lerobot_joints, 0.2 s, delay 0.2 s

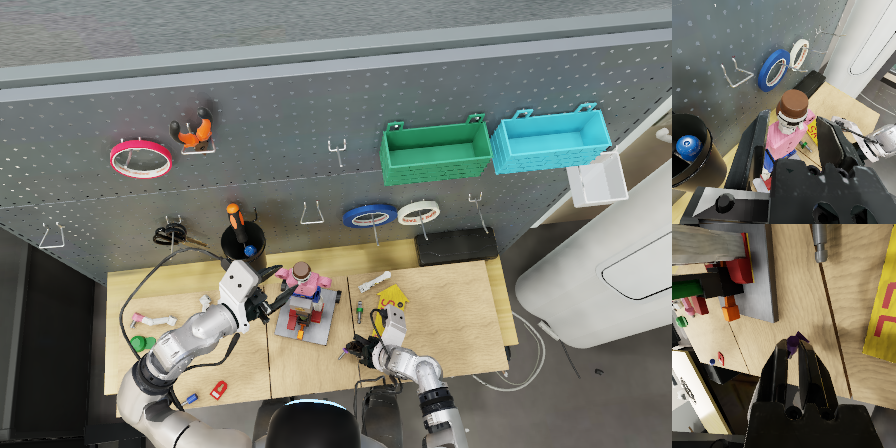R joints -18 -22 17 11 99 53 -30, 233 -40 90, 22 59 -77, -22 -74 -63, 9. L joints -41 66 5 -33 -89 64 3, 303 90 380, 67 -64 -37, -70 -71 -3, 40. Camera 75 -10 1257, 36 2 -93, 8 -100 1
{"right_j1.pos": -17.9, "right_j2.pos": -21.8, "right_j3.pos": 17.4, "right_j4.pos": 11.0, "right_j5.pos": 98.9, "right_j6.pos": 53.0, "right_j7.pos": -30.4, "right_grip.pos": 11, "left_j1.pos": -40.6, "left_j2.pos": 65.8, "left_j3.pos": 5.0, "left_j4.pos": -32.5, "left_j5.pos": -88.7, "left_j6.pos": 64.1, "left_j7.pos": 2.7, "left_grip.pos": 48}

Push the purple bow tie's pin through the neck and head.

{"right_j1.pos": -16.9, "right_j2.pos": -20.5, "right_j3.pos": 12.7, "right_j4.pos": 7.8, "right_j5.pos": 102.3, "right_j6.pos": 56.6, "right_j7.pos": -36.3, "right_grip.pos": 0, "left_j1.pos": -40.6, "left_j2.pos": 65.8, "left_j3.pos": 5.0, "left_j4.pos": -32.5, "left_j5.pos": -88.7, "left_j6.pos": 64.1, "left_j7.pos": 2.7, "left_grip.pos": 50}
